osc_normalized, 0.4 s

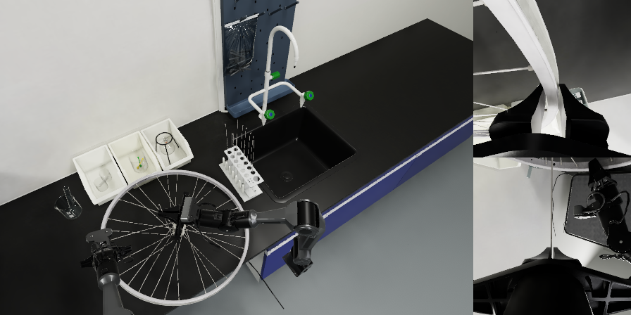R 311 72 304, 65 76 5, -75 65 -10, 3. L 377 304 133, 61 7 -79, 13 97 19, 14. Camera -236 142 1235, 51 -34 -79, -56 -83 0

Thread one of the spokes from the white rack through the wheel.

[0.059, 0.064, -0.228, -0.034, 0.090, -0.005, 1.00, 0.000, 0.000, 0.000, 0.000, 0.000, 0.000, 0.79]
